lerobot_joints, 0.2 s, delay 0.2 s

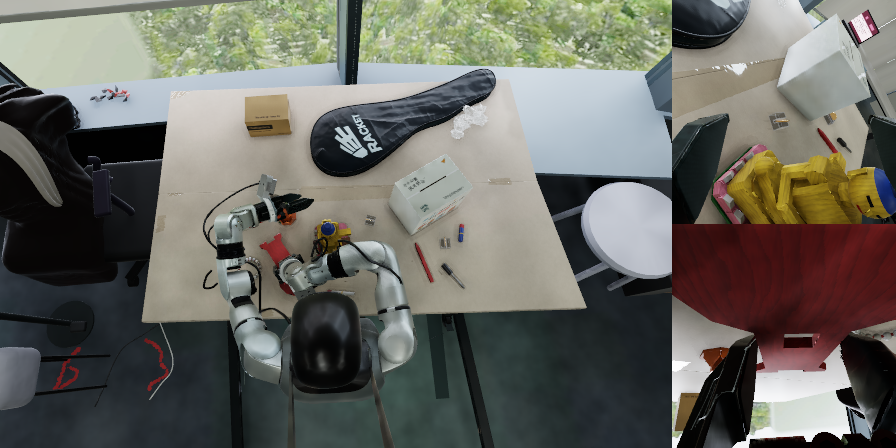R joints -103 -13 96 -3 -40 -5 55, 247 115 47, 44 29 -85, -52 85 2, 48. L joints -67 35 -2 35 -52 74 -39, 390 52 154, 38 -89 -27, -50 -44 75, 80. Camera 3 -15 1039, 33 -2 -94, -6 -100 0
{"right_j1.pos": -102.5, "right_j2.pos": -12.7, "right_j3.pos": 95.7, "right_j4.pos": -3.4, "right_j5.pos": -39.7, "right_j6.pos": -4.5, "right_j7.pos": 55.4, "right_grip.pos": 58, "left_j1.pos": -66.9, "left_j2.pos": 35.4, "left_j3.pos": -1.7, "left_j4.pos": 35.5, "left_j5.pos": -52.5, "left_j6.pos": 74.5, "left_j7.pos": -39.1, "left_grip.pos": 97}

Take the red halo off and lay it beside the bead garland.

{"right_j1.pos": -98.0, "right_j2.pos": -9.2, "right_j3.pos": 101.5, "right_j4.pos": 1.0, "right_j5.pos": -47.5, "right_j6.pos": -0.9, "right_j7.pos": 52.0, "right_grip.pos": 6, "left_j1.pos": -66.7, "left_j2.pos": 35.5, "left_j3.pos": -1.5, "left_j4.pos": 35.0, "left_j5.pos": -53.4, "left_j6.pos": 74.8, "left_j7.pos": -38.0, "left_grip.pos": 98}
